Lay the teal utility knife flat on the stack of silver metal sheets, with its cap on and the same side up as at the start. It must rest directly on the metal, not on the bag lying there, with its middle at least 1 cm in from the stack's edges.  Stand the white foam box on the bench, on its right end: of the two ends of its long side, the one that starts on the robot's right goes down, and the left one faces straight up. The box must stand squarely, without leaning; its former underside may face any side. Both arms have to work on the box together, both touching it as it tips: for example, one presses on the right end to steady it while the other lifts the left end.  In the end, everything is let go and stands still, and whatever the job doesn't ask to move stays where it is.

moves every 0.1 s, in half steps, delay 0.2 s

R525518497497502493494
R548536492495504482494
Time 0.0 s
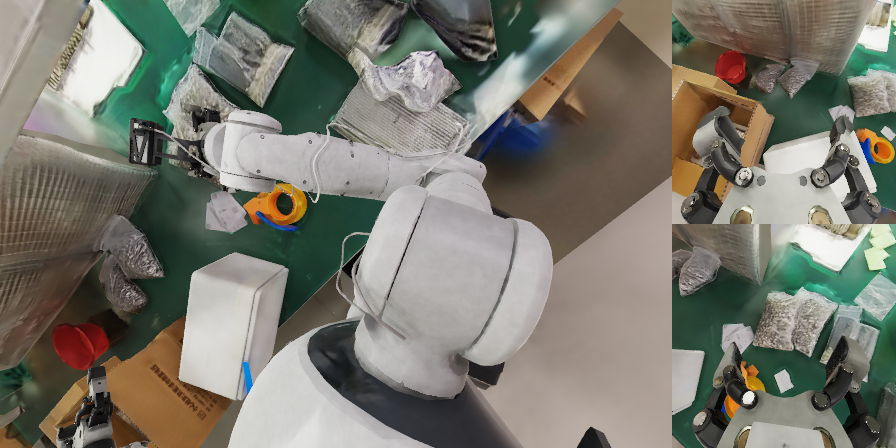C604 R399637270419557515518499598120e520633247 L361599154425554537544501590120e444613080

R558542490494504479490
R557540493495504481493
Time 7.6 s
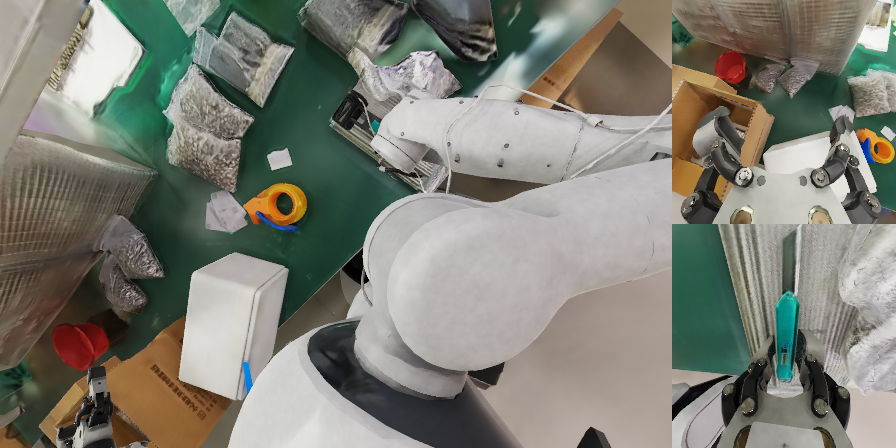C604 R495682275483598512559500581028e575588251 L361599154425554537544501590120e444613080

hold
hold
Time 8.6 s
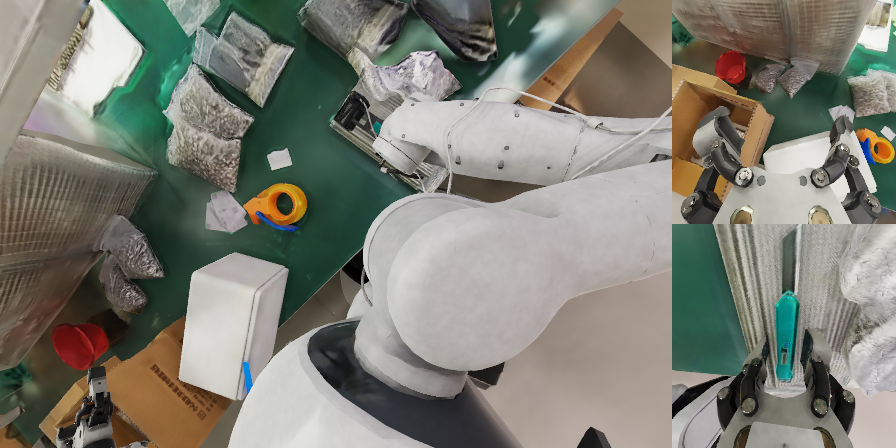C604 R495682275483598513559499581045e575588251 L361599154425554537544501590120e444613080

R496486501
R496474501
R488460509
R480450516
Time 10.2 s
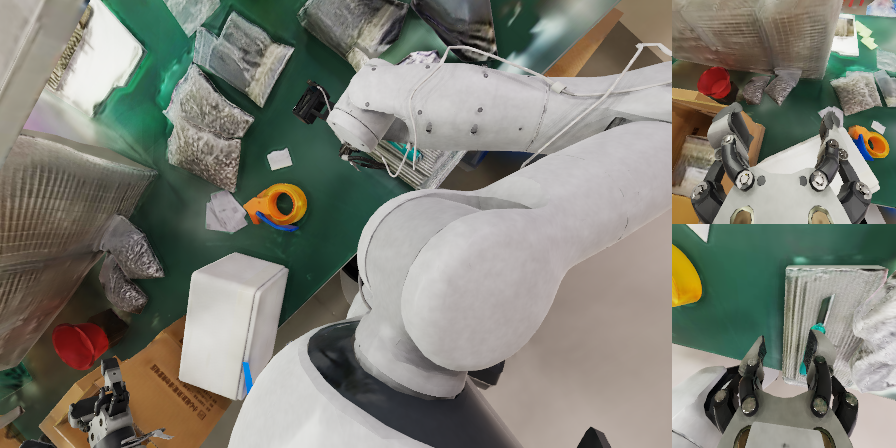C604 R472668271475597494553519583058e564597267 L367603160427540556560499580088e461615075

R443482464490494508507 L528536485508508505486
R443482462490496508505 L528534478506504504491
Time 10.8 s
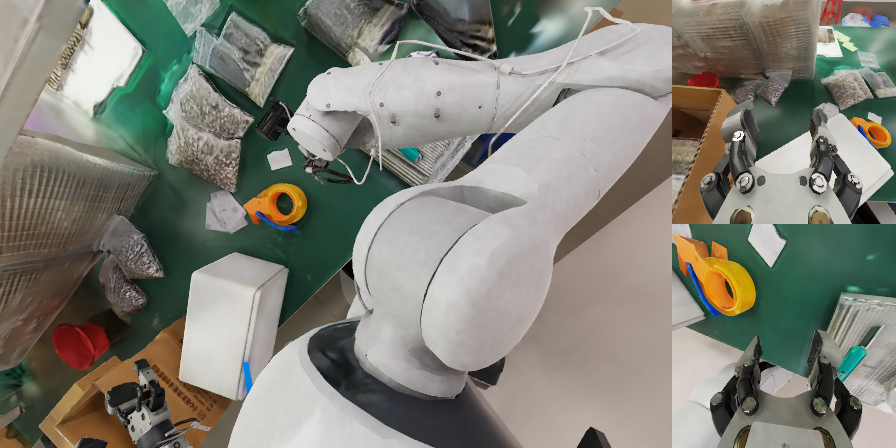C604 R456662260469594484547530583070e554601276 L375611157430529565567499574066e481612071

R450478455494494511507 L529526474503502503490
R450478453494496511505 L528522472501502504493
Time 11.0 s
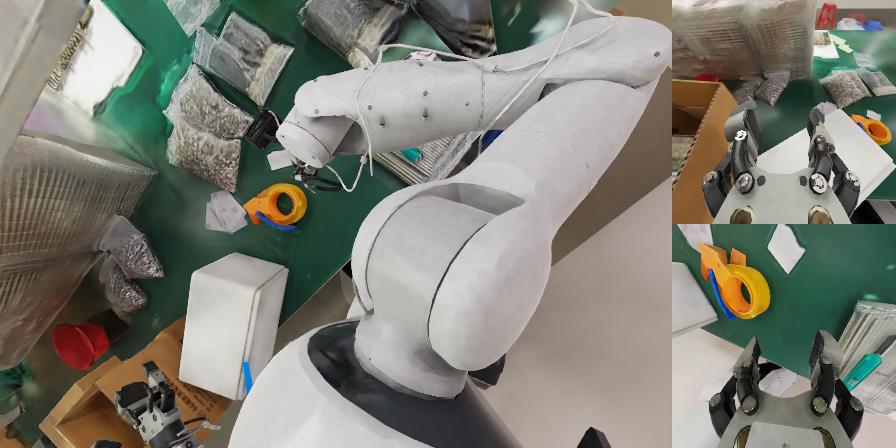C604 R450660255465592480545535582075e549603278 L378613154430526566568499573058e488610070

R451478450493498509507 L528522472501500504490
R450478448494496511505 L528522472502500506493
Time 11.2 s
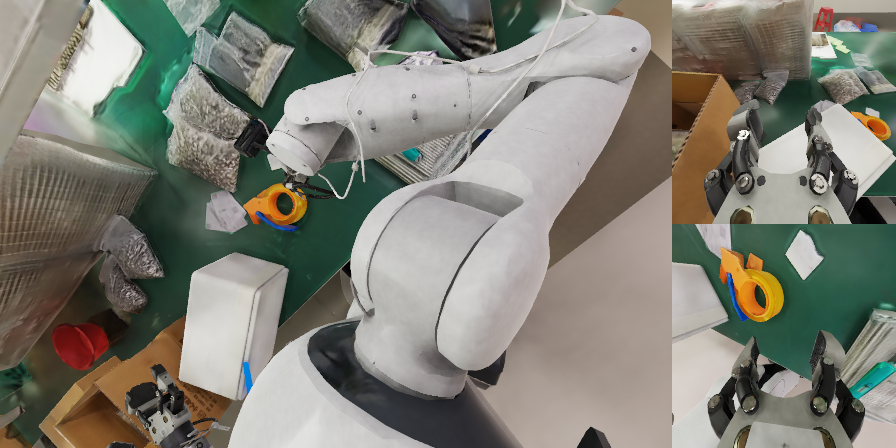C604 R446658251463590478543538582078e546605279 L381615152430525567569499572054e492608069

R451476450495496510506 L530524471503502503490
R453476450495496510500 L528524472503500503493
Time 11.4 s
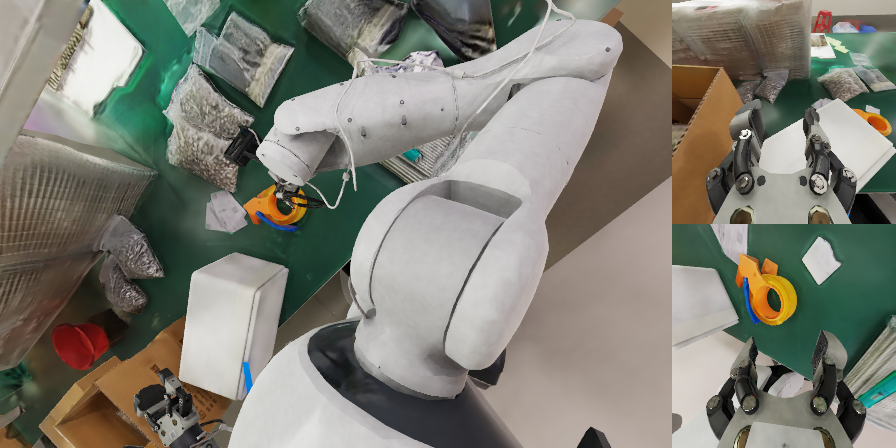C604 R440656245459588475541542581083e541609279 L384617149430521568570500572046e499605069

R454474447495496510507 L525520471501500504491
R456474446495498510505 L526520468501500502494
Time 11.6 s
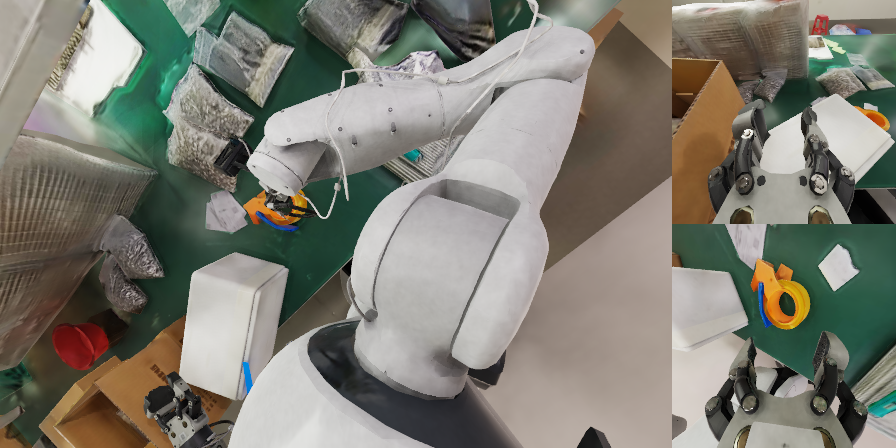C604 R435653240457586474539544581086e537612279 L387618147430519569570501571041e503602069

R456474446496496512507e457538478 L523518465501500504492
R456474446495496510505e458538473 L524518467501500504494
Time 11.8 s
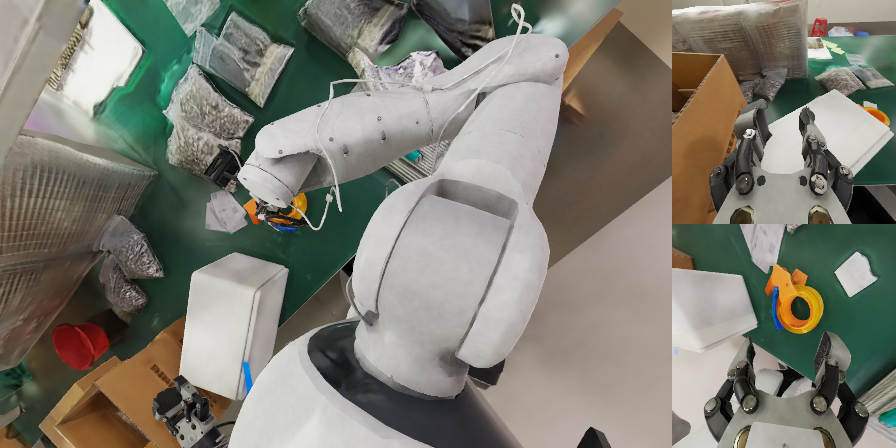C604 R431651235454584472536547581090e532615278 L390620144430517569571501571036e507600070

R459474443494498511506 L524520467501500502492
R458472446495498510500 L526518467501500504494
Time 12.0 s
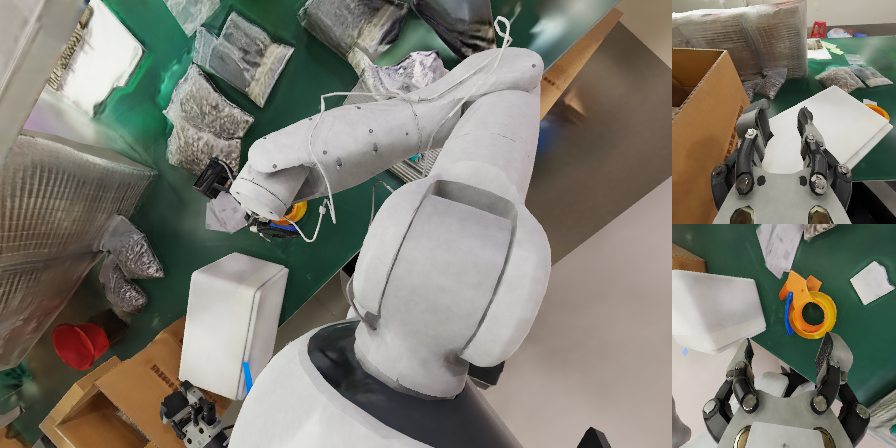C604 R427648229451582470534549580094e528619275 L392621141430515570571502571031e510597070

R462474446495496510507 L526518467500500504492
R460472447496496512505 L524518467501500502494
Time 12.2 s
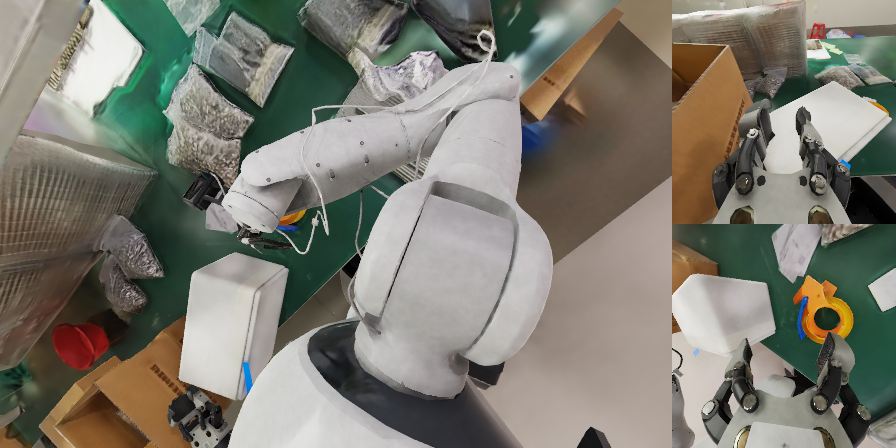C604 R423646224448580469531552580097e523622273 L395622138430513570571503570027e513595070

R460474445497498510507 L521516466501500504492
R461472444497498510505e452530458 L520518462501500504494
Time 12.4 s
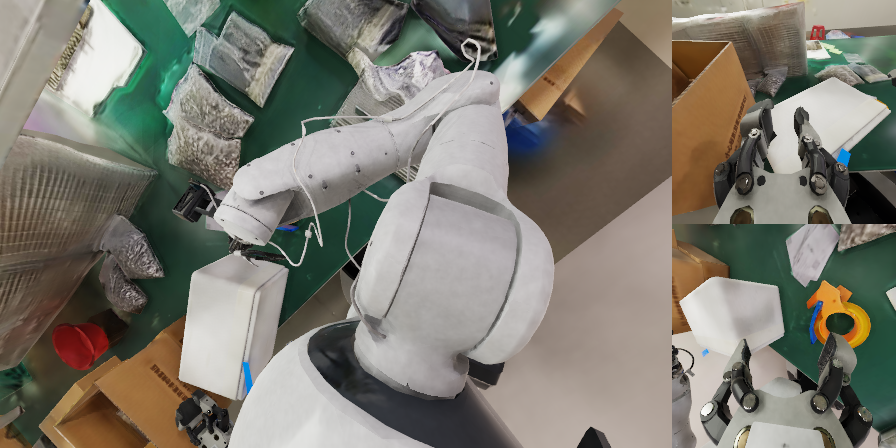C604 R420644220446578468529553579101e519623272 L397623136430512571571503570023e515594071

R461472444497496510506e455530451 L517518461501500502492
R464472441495496510500 L515516462499502503494
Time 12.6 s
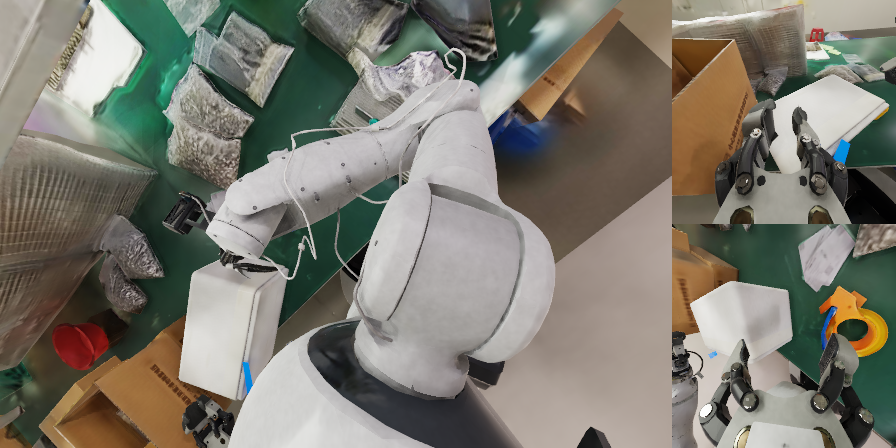C604 R415641215443576467527554579105e514626268 L399625132430510571572504570019e516592071

R463472443495498510506 L515514462500502504493
R463472443497498510505 L515514462
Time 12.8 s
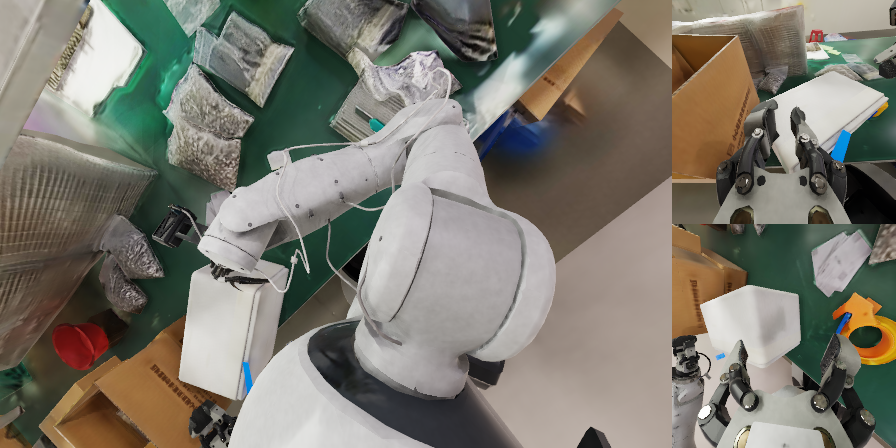C604 R411638208440572465524557579109e509629263 L401626128431509572572505569013e517590071

R478484466498498507500 L510510477
R482484470498498505505e482514460 L509510479501500502500
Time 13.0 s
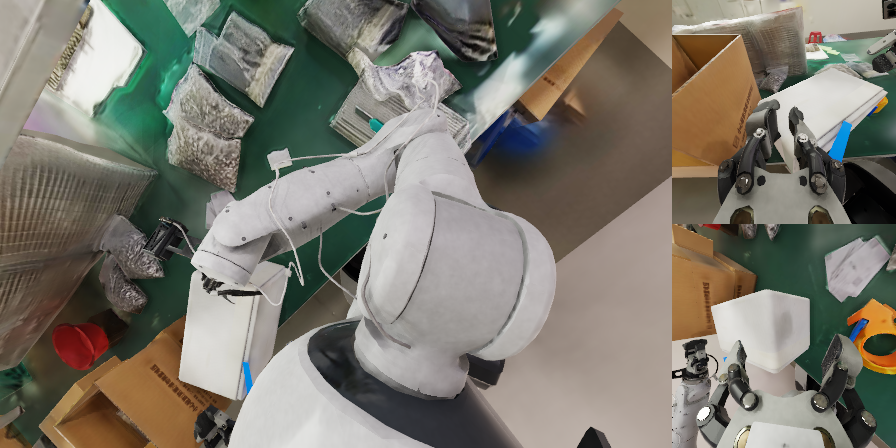C604 R408636204439571465522558578112e506629261 L402627125431508572572506569009e518589071

R479484467498498505500e479516450 L510508477
R477482464498498505500 L510512475501500502500
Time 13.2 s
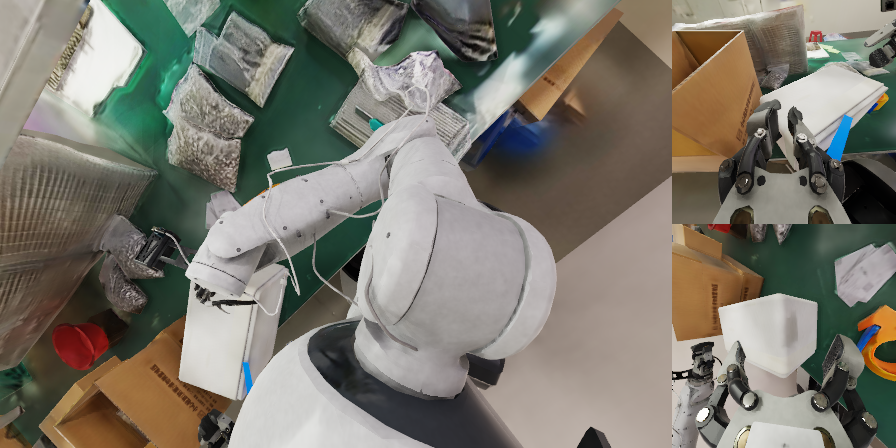C604 R405634200437569464520559578115e503631256 L403628123431507572572506569009e518588071

R488492479 L505506485
R491492482499498503500 L504506488500500500491
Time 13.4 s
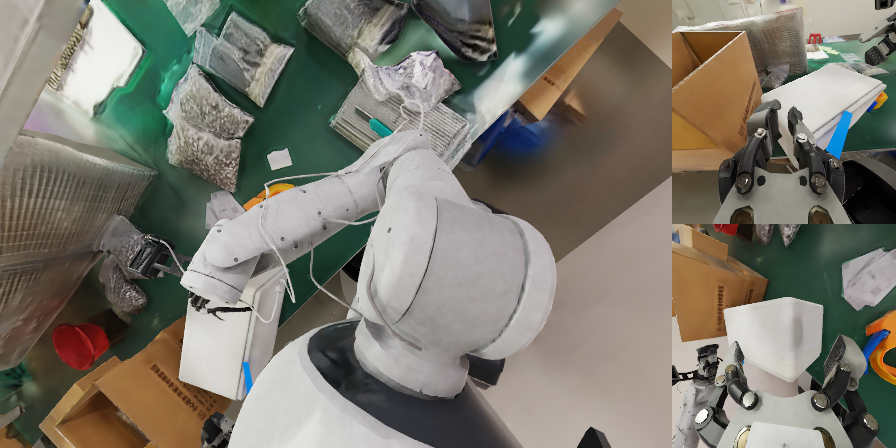C604 R404632198436568463519560578116e501632254 L404628121431506572573507569009e518588071

R489492483e495508464 L506504489500502500491
R488492481499500503500e497510458 L506506487
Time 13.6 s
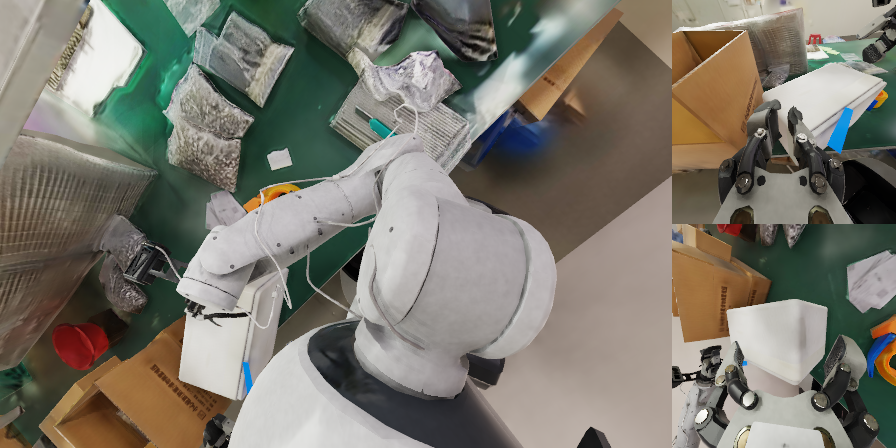C604 R402631196436567463517560578116e500632251 L404629119431506572573506568001e518588070

R492494484 L505504490
R493496488499500503500 L503504492
